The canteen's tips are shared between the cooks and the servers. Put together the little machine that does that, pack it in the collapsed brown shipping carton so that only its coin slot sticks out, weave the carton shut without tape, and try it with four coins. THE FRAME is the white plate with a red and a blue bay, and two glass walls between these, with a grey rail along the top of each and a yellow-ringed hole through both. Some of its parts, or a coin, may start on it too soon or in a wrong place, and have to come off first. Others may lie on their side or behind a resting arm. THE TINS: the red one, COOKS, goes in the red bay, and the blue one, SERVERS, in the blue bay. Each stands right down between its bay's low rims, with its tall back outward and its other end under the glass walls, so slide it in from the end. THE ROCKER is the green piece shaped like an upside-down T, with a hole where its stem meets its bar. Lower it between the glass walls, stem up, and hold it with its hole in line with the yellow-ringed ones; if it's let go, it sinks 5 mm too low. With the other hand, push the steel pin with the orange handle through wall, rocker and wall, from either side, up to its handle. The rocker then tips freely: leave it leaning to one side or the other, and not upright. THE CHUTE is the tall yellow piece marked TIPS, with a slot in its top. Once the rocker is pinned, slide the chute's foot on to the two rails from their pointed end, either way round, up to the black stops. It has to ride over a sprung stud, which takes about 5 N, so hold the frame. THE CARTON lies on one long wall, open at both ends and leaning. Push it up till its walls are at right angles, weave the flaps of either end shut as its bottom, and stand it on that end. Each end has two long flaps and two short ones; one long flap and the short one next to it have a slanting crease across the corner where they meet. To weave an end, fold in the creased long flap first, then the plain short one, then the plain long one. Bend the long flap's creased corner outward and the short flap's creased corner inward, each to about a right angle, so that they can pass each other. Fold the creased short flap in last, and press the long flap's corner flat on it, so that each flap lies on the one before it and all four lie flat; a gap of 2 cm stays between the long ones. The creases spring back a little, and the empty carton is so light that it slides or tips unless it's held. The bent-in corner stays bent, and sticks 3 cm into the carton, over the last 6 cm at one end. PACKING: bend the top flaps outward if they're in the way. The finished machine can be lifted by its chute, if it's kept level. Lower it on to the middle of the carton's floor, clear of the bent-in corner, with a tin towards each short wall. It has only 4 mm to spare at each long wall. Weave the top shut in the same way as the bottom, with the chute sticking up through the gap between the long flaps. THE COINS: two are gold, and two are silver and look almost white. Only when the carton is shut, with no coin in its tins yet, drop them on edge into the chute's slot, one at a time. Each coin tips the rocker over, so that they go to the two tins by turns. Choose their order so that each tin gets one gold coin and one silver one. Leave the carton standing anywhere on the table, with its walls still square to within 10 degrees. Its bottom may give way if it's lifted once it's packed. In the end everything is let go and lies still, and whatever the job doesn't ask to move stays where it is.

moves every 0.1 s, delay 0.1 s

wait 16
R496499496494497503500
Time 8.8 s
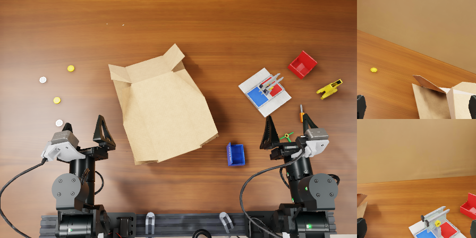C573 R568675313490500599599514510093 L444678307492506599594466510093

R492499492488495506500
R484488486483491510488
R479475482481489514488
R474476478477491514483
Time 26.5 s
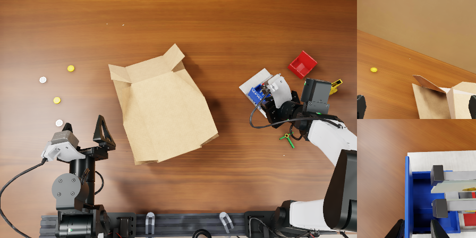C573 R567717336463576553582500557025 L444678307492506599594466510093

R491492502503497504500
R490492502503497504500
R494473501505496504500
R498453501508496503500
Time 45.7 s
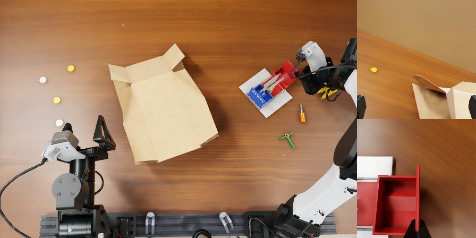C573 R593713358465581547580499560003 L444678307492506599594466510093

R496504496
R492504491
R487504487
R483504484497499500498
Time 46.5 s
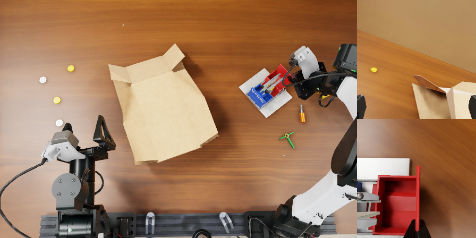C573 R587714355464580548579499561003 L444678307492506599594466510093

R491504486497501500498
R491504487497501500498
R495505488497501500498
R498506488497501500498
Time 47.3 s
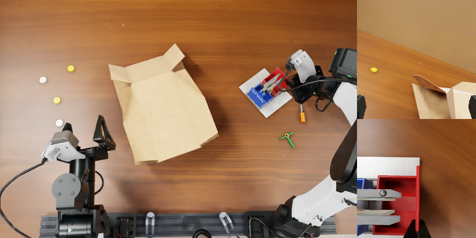C573 R585714352464579549579498561003 L444678307492506599594466510093

R501507489496501500498
R501507489496501500498
R501507489496501500498
R501506492497500499498
R502502497
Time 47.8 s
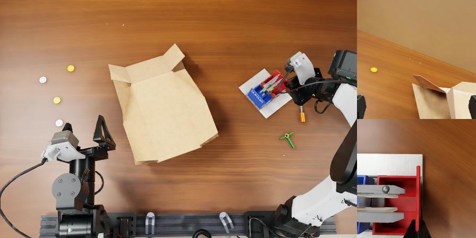C573 R585715351464580548579499561003 L444678307492506599594466510093

R502503496
R502502497
R502502497
R502502497
R502502497
R502502497
R502502497
R502502497
R501502498
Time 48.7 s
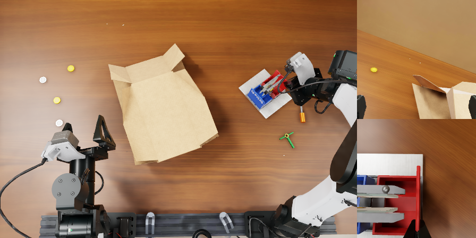C573 R584715350464580548579500561003 L444678307492506599594466510093

R501502498
R501502498
R501502498
R501502498
R501502498
R500502498
hold
R501502499
R501502499
hold
R501501499500500500524
R501502499500500500524
R500499502501500500516
R501491511504500500500
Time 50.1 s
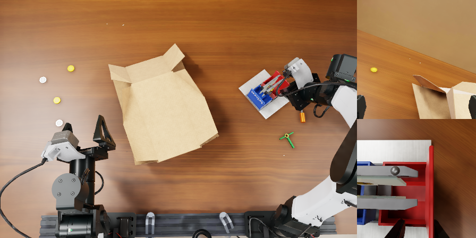C573 R584718347465583543579502561025 L444678307492506599594466510093

R500490512505500501500
R500490512505500502500
R505471513507500501500
R509453515509499501500
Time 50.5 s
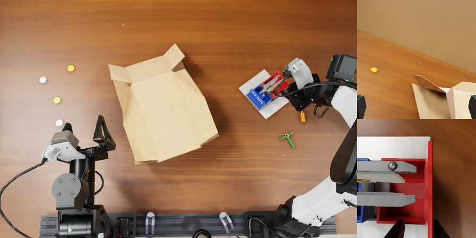C573 R585718346466584543580501561026 L444678307492506599594466510093

R516440511511500500500
R521431509514501498500
R519446495510508498506
R515465484505514499506
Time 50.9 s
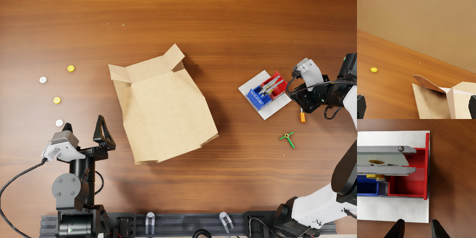C573 R589709341467585540581504559027 L444678307492506599594466510093

R513484474499523498511
R514497467494532498509
R518500469493537497512
R521499471494540496508
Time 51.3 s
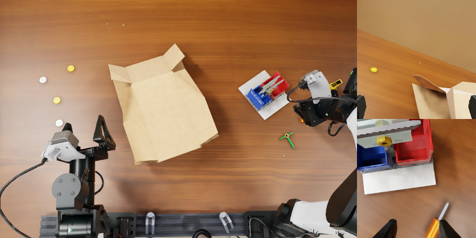C573 R591707330476588540589504545039 L444678307492506599594466510093

R521499480496536496508
R519499486498531497505
R515504501502522498500
R512509512504515498500
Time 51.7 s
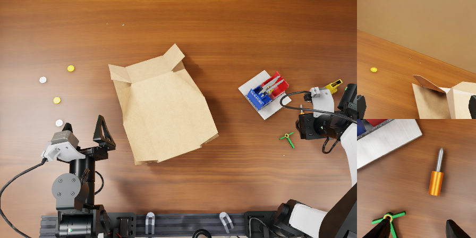C573 R595712317495594533599501511051 L444678307492506599594466510093

R508504515505510499500
R504500513504506501500
R502495512505504501500
R502493514505503501500
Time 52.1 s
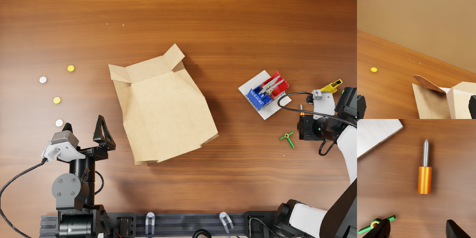C573 R598716316500594533600499502051 L444678307492506599594466510093

R502493513505503502500
R501492514505502502500
R501492514505502501500
R501492514505502501500
R501492514506502501500
R501492514506502502500
R501492514506502502500
R501492514506502502500
R501492514505502501500
R502499518505502501500
R503507523506502501500
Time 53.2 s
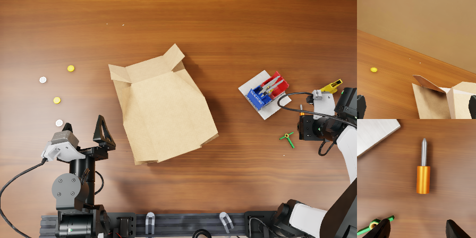C573 R598716316501594533600499501051 L444678307492506599594466510093

R501506521505502502500
R499507518504502502496
R500505520505501502500
R500506520505501502500
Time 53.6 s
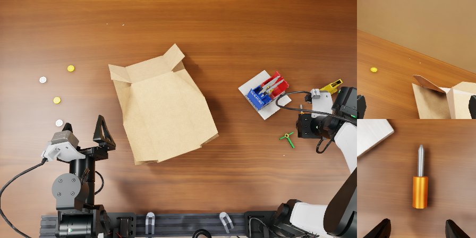C573 R599720319501594534600499501049 L444678307492506599594466510093

R499503517505501502500
R499501517505501502500
R499500518505502501500
R499501519505502502500
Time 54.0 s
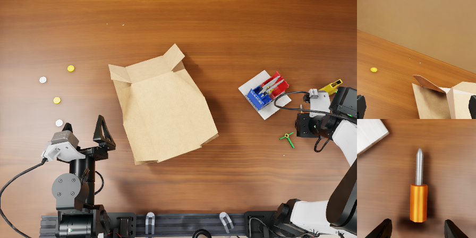C573 R599723320501594533600499501048 L444678307492506599594466510093

R500501519505502502500
R500501518505502502500
R500502517505501502500
R499502515504501502500
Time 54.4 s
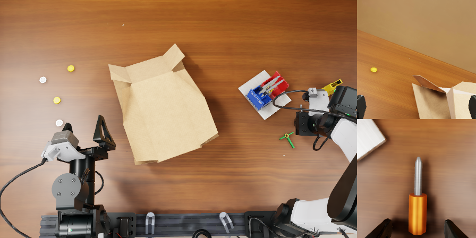C573 R599725322501594535600499500048 L444678307492506599594466510093

R498502512503501502500
R498502511502501502500
R498502511502501502500
R498502511502501502500
R498502511502501502500
R498502511502501502500
R498502511502501502500
R498502511502501502500
R498502511502501502500
R498502511502501502500
R498502511502501502500
R498502511502501502500
R498502514502501502500
R498503517502501502500
R498503519502501502500
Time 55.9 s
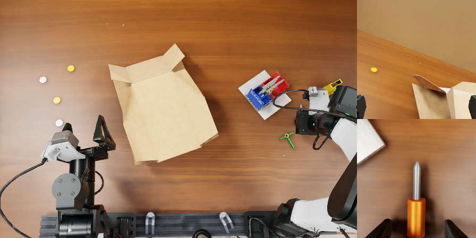C573 R599725323501593536600498500048 L444678307492506599594466510093

R498503514502501502500
R498502508
R498502505
R498502506
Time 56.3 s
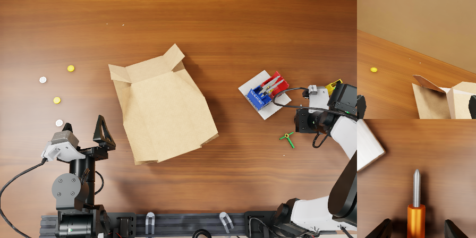C573 R599725325501593536600499500048 L444678307492506599594466510093

R498502506
R498502506
R498502506
R498502506
R498502506
R498502506
R498502506
R498502506
R498502506
R498502506
R498502506
R498502506
R498502506
R498502506
R498502506
R498502506
R498502506
R498502506
R498502506
R498502506
R498502506
R498502506
R498502506
R498502506
R498503508
R497504511
R497504511
R497504511
R498503508
R498502505
R498502505
R498502505
R498502505
R498502506
R498502506
R498502505
R498502505
R498502506
R498502506
R498502505
R498502506
R498502506
R498502506
R498502505
R498502505
R498502506
R498502506
R498502506
R498502505
R498502505502501502460
R498502506502501502460
R502502505501502500474
R503501505501502500487
